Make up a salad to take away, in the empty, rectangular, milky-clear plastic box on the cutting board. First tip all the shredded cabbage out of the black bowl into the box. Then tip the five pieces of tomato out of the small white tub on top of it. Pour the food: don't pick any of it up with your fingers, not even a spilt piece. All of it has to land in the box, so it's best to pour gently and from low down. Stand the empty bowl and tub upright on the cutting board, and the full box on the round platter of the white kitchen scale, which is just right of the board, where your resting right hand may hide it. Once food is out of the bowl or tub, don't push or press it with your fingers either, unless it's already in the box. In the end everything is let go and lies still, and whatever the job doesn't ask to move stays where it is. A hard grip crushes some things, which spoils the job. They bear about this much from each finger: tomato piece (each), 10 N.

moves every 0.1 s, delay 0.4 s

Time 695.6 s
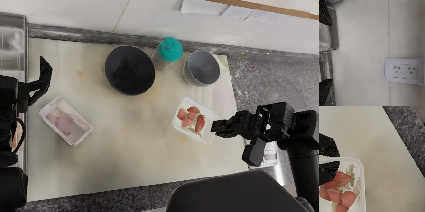C560 R641697300486599507410484540008e679639224 L489675338501524597600499499095e496671191

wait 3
R509501504500505500493e499501498
R533503514500518500493e498503494
R567506522500534500493e496504488
R597509519501546500493e494506483
R617511504501553500493e492507479
R624513483500555501493e492506477
R615514465500551502493e492505479
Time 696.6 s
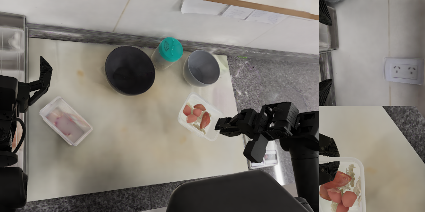C560 R650698304487599509417484554008e679640222 L489675338501524597600499499095e496671191

R593513457500542502493e493503482
R557509466500527502493e495502488
R523504484500511501493e498501495
R505500497
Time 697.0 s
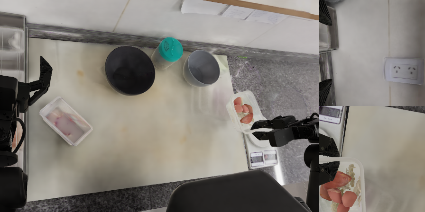C560 R696702304497599516473484595008e676642215 L489675338501524597600499499095e496671191

hold
hold
hold
R501502500
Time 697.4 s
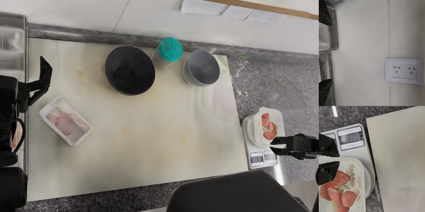C560 R715705293500599516505484599008e674643210 L489675338501524597600499499095e496671191

R500505500502500499493
R500507500
R499508499e501497495
R499507500e503494496
R500506498
R500503500500500500514
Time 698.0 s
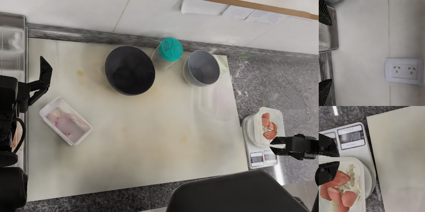C560 R716706293501598518505482598008e674643210 L489675338501524597600499499095e496671191

R500501500500500500513
R500500500500500500511
R500500500500500500505
R500494499
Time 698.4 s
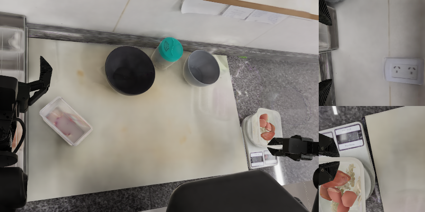C560 R715708294501598519505481598009e674642209 L489675338501524597600499499095e496671191

R500489498
R501486499
R500487498e505490495
R500487499500500500514e506489494
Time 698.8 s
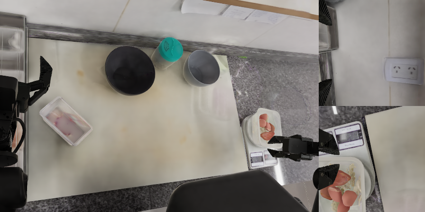C560 R715708293501598519505481598020e674642208 L489675338501524597600499499095e496671191

R501486498499499499514
R501486498499499499531
R501485499500499499525
R500486499500500500537
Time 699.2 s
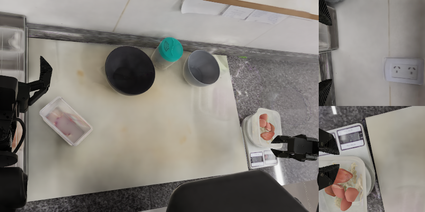C560 R715703293501598519506481598023e675640207 L489675338501524597600499499095e496671191

R500486499500500500527e507486494
R500486500500500500538e508483493
R502486497499499499527
R501492498499499499518
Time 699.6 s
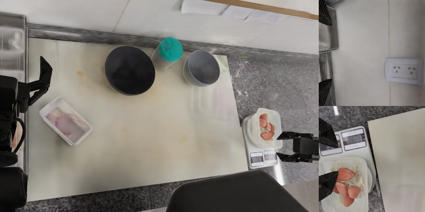C560 R715697292501598518505482598057e677637206 L489675338501524597600499499095e496671191

R500497500500500499507
hold
hold
hold
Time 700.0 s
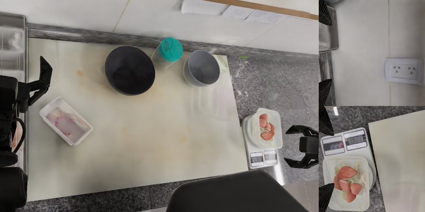C560 R716693292501598519505481598091e678634204 L489675338501524597600499499095e496671191

hold
hold
hold
hold
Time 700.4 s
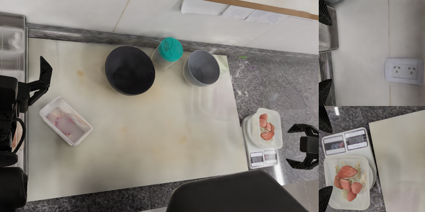C560 R715692292502598519505481598095e678634204 L489675338501524597600499499095e496671191

hold
hold
hold
hold
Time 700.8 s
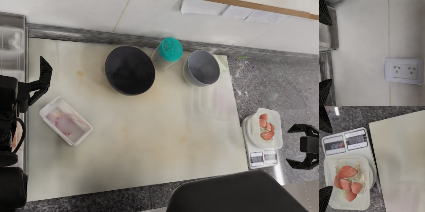C560 R715692292502598519505481598095e678634204 L489675338501524597600499499095e496671191

hold
hold
hold
hold
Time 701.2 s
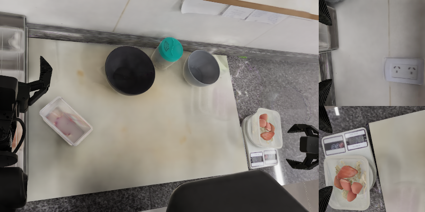C560 R715692292502598519505481598095e678634204 L489675338501524597600499499095e496671191

done
